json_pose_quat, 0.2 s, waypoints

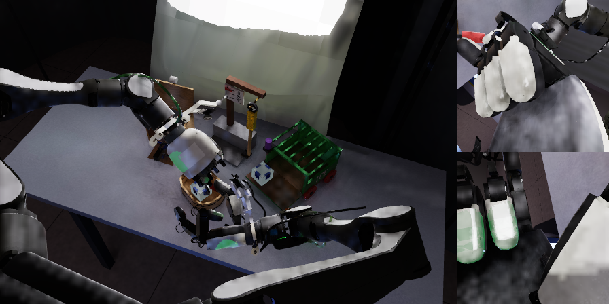R 286 48 115, 48 86 -15, 88 -48 7, 90, tips 27 131 78, 29 18 88, 26 77 6, 42 73 -5, 58 70 -17. L 362 76 128, 14 10 -99, -41 -90 -15, 25, tips 19 -93 72, 21 -47 86, 10 -74 11, 26 -74 1, 43 -74 -10. Camera -126 -221 880, 57 27 -77, 41 -91 0
{"right": {"position": [0.286, 0.048, 0.115], "rotation": [0.310, -0.641, -0.406, -0.574], "gripper": 0.090, "thumb": [0.027, 0.131, 0.078], "index": [0.029, 0.018, 0.088], "middle": [0.026, 0.077, 0.006], "ring": [0.042, 0.073, -0.005], "little": [0.058, 0.070, -0.017]}, "left": {"position": [0.362, 0.076, 0.128], "rotation": [0.063, -0.973, 0.215, -0.057], "gripper": 0.025, "thumb": [0.019, -0.093, 0.072], "index": [0.021, -0.047, 0.086], "middle": [0.010, -0.074, 0.011], "ring": [0.026, -0.074, 0.001], "little": [0.043, -0.074, -0.010]}}

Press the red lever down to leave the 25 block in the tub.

{"right": {"position": [0.282, 0.044, 0.092], "rotation": [0.300, -0.659, -0.411, -0.554], "gripper": 0.095, "thumb": [0.027, 0.130, 0.078]}, "left": {"position": [0.361, 0.074, 0.127], "rotation": [0.061, -0.972, 0.220, -0.056], "gripper": 0.000, "thumb": [0.019, -0.094, 0.072]}}
